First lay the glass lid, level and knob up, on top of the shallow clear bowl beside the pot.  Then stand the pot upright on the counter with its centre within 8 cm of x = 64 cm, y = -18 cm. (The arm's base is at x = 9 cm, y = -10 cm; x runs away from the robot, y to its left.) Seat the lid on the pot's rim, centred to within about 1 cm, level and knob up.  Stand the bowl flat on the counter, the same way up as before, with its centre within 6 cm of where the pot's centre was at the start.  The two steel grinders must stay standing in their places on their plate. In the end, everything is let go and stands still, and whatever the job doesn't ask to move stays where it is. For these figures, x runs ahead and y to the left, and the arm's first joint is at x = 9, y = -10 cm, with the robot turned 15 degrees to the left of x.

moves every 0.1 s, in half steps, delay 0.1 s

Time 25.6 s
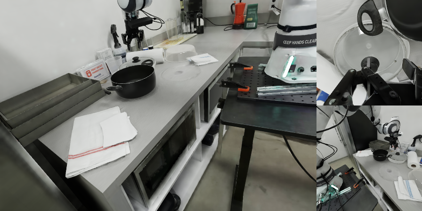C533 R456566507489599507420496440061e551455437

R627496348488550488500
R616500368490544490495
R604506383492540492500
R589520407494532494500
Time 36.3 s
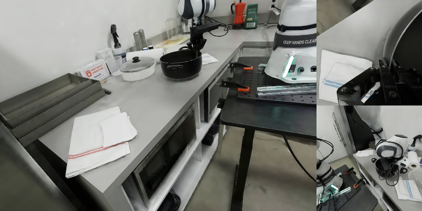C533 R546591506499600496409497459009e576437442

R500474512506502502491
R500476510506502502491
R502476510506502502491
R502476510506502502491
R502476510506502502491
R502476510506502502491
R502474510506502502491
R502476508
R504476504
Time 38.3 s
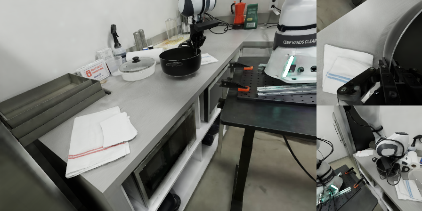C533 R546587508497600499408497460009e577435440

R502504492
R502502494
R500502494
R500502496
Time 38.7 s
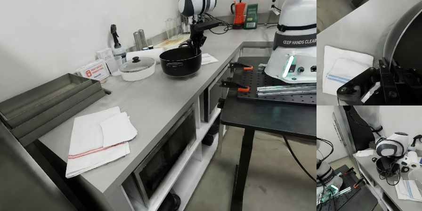C533 R546588508498600499408497460009e577435440

R500502496
R500500496
R500500496
R500500496
R500502496
R500502496
R500502496
R500502496
R500508496
R500516496
R500524498
R500532500
R498538504
R496542504
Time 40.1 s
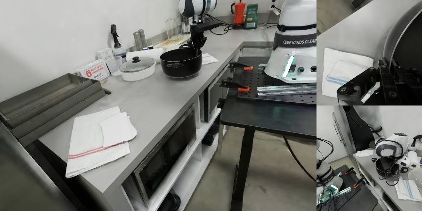C533 R547589507498600498408498460009e577435441

R494536506500500500540
R494530508500500502540
R492522510500500502540
R496524506500500502533
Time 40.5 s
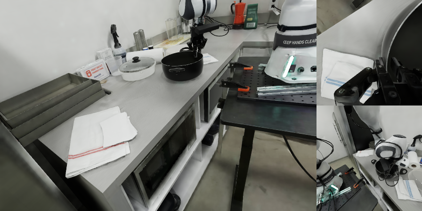C533 R547590507498600499409498459024e576436441

R498526504500500500524
R500528502498500500515
R500528500498500500506
R500528500
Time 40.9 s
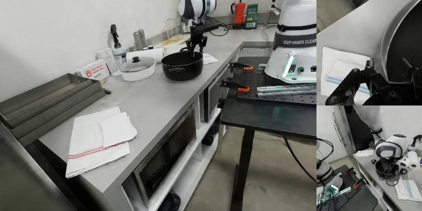C533 R546590507498600500409498459053e576436441

R500528500
R500528500
R502528500
R502528502
R502526504
R502522506
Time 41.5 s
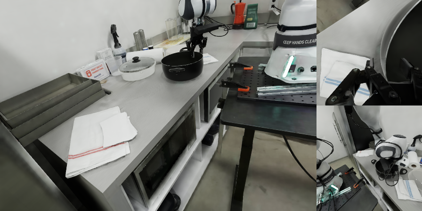C533 R546591507498600499409498460053e576437442

R500510506
R500498506
R500472506
R502446504
R502412502
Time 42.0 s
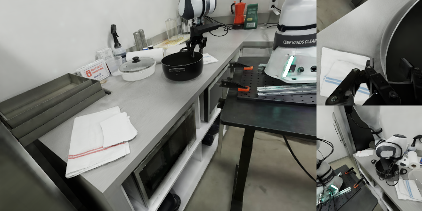C533 R545589508497600500408497460053e577435440

R506388496
R484378493498496498500
R462378489500492498500
R422412492502488498505
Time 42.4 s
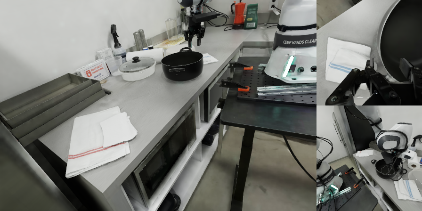C533 R543574510495600501409496459053e581430434

R390446499504482498505
R364482510504480498506
R351508521506478498500
R345524529506478496505
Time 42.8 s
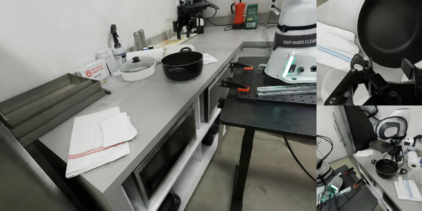C533 R523561510491599505414494450060e580428429

R343532537506478496500
R341536541506478496505
R339534543508478496500
R339534545508478496506
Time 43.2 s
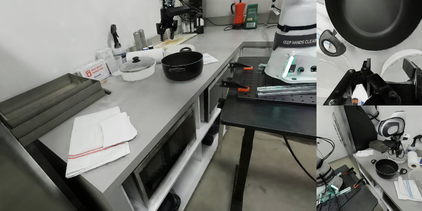C533 R499562513487599508420495440066e570434432

R337534543508478496500
R339534543508478496506
R341534543508478496500
R357540544508482496500
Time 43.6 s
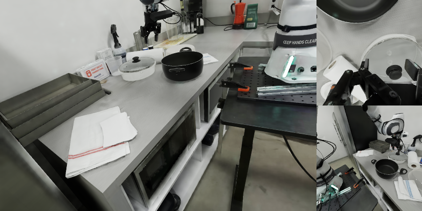C533 R475562516484598511427496431072e560444436

R373546546508484496500
R399554547506488494500
R417560547506490494500
R435562544504492494500
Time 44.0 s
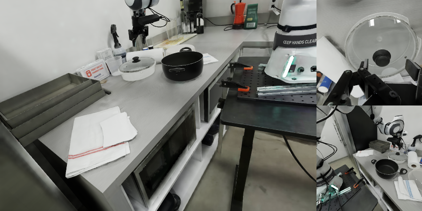C533 R458565520482598513432497427072e552456440

R447562540504494492500
R459558533502494492500
R467554529502496492500
R475548527502496494500
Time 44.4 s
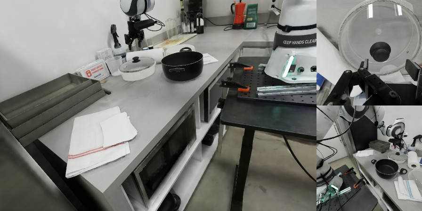C533 R452570524482598513433497426072e548466443

R481544525502496494500
R489542522502498494500
R493540520502498494500
R499534516502498492500
